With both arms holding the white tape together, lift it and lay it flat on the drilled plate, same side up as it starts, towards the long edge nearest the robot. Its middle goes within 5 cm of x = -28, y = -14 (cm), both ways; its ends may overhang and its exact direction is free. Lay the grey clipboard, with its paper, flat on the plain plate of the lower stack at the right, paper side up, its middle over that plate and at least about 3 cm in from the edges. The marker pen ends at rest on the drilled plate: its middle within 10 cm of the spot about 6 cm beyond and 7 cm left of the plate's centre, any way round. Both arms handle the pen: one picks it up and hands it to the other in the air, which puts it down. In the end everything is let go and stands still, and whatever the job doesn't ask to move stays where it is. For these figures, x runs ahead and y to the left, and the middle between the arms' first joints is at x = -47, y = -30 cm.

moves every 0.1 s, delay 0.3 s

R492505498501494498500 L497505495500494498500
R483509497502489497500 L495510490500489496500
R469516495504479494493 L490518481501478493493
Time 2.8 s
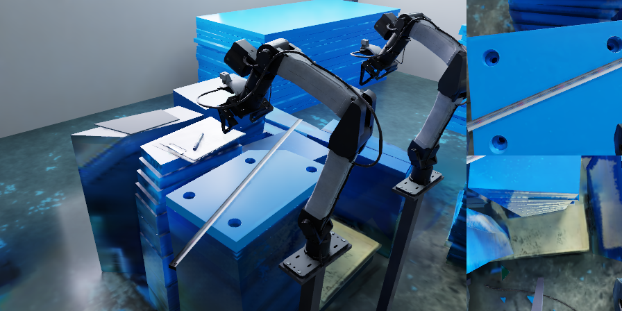C530 R622618597470590532576503565098 L501614494470588538576498565098

R458521493506471492493 L485522474502469492493
R453526491507466490492 L483523471502463492492
R453527491507464489495 L483523470502461492495
R454526492508464489493 L482522469503460492492
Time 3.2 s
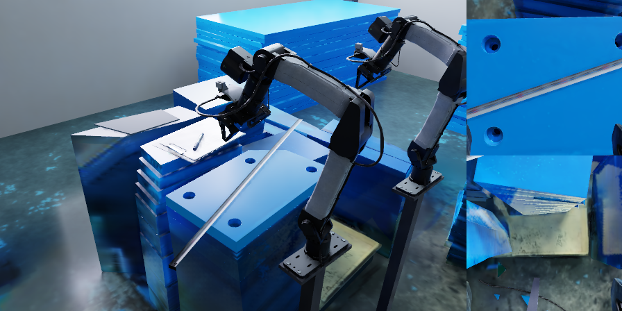C530 R615621595468590529567499574094 L500619491473590533567494574094

R453526492508463489495 L482523468503460492494
R453527491509463490493 L482523469502460491493
R452526491509462490495 L482525470502460491495
R453525491509462490492 L480528470501460490492
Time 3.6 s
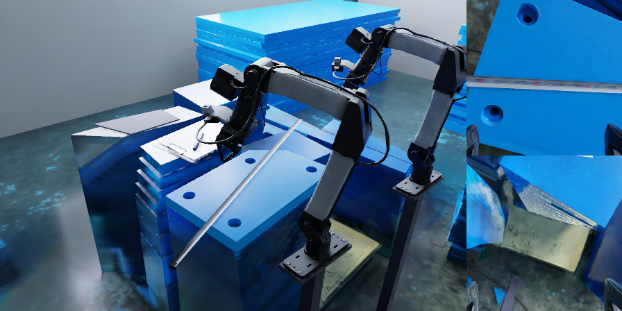C530 R599630592467592522535490593084 L494629482473594522534488593084

R451524492509462490494 L481529469501460490494
R447518494510461493493 L481529469501460490493
R446514495510461495495 L482528469501460491495
R446514494510461495493 L482528470501460491492
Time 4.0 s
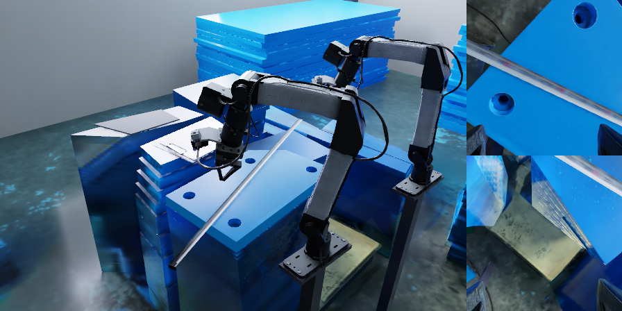C530 R584642588473595514495484599075 L489637472477597512493486599075

R445515494510460495495 L482528469500460490494
R445516493510460494493 L482529469500459490493
R447517493509460493494 L482529469500459490495
R448518492509460493492 L481527470499460492492
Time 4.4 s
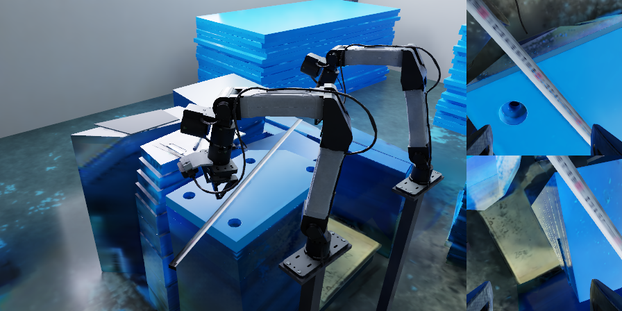C530 R568651586477597509456481588066 L484647462487599505454489588065

R447519492509460493495 L480525470499460492494
R463511495507471496500 L483513479499472497500
R479503498505482500500 L485502488499483501500
R492494501503491502500 L487493495499491504500
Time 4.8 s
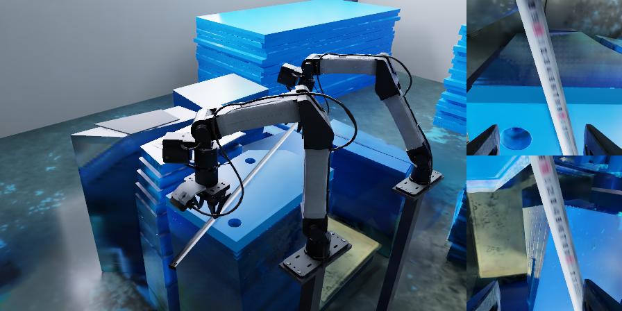C530 R551659583483598507424483563056 L480659453501600502422500563056

R494489502503495503500 L487493496499495505500
R494490502502497503500 L489494496499496504500
R494490502502498503500 L490495496499497504500
R496493500 L491496497499498503500
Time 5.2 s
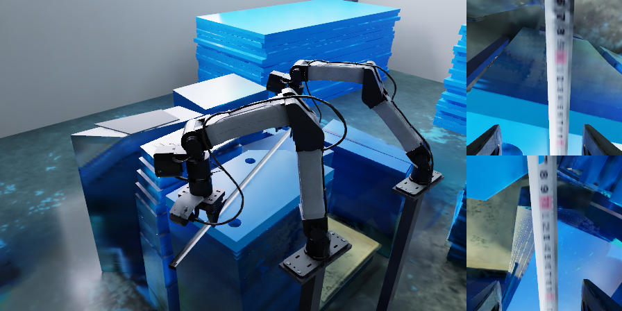C530 R545664582486599507413484547055 L479662449505600502413504549055

R498498499 L495498498
L497499498
hold
hold
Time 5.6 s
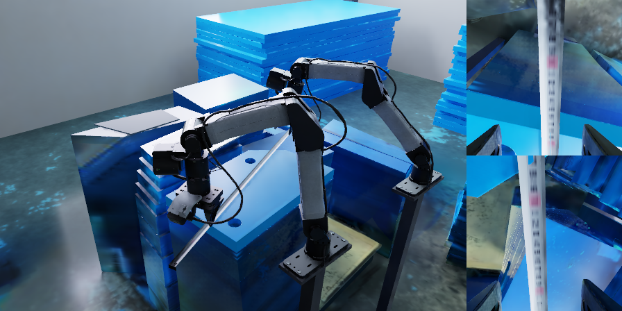C530 R544661583483598509413481545055 L476661449502600502411501546055

R500502499
hold
hold
hold
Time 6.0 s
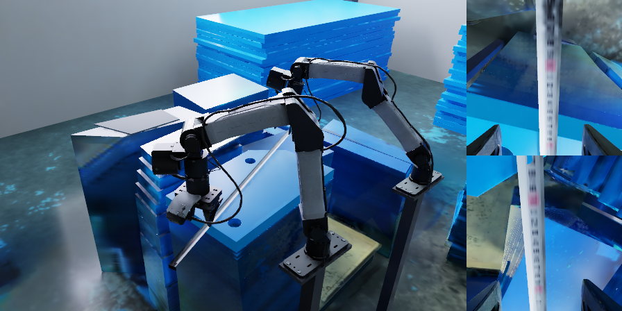C530 R544661583483598509413481545055 L476661448502600501411501546055

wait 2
R500507500 L500506500
R499513500 L499511501
R501522499 L501520501
R502527498 L506527501500500496500
R504524498 L511530501500500495500
R504514498 L512522501500500495500
R503510499 L512518501500500495500
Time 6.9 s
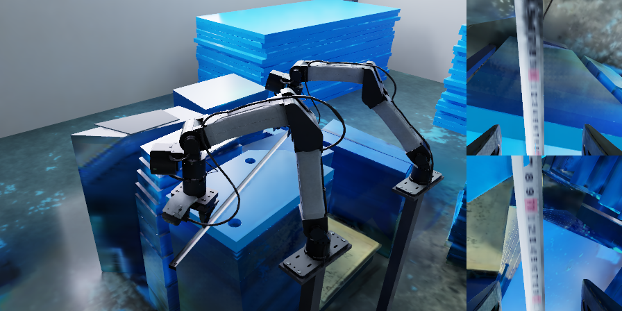C530 R543665583483598509413481545055 L472663448497600501411497546055

R502509499 L510517501500500496500
R502509499 L511519501500500496500
R503509499 L512519501500500495500
R503508499 L511518501500500495500
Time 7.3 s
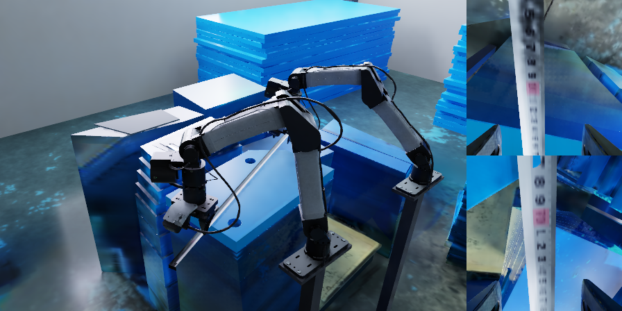C530 R543671583484598508412482545055 L472668448498600501411497546055

R503509499 L511517501500500495500
R503509499 L511517501500500496500
R503506499 L511514501500500496500
R504503499 L512511501500500495500
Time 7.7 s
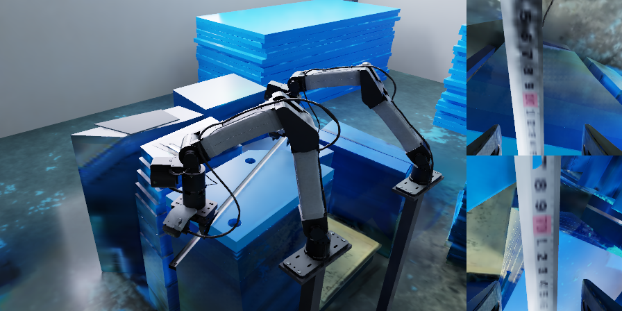C530 R543674583484598508412482545055 L472671448498600501411498546055

R503502499500500500495 L512509501500500495495
R503501499500500500495 L512508501500500496495
R503501499500500500492 L511508501500500496492
R503501499500500500492 L511508501500500496492
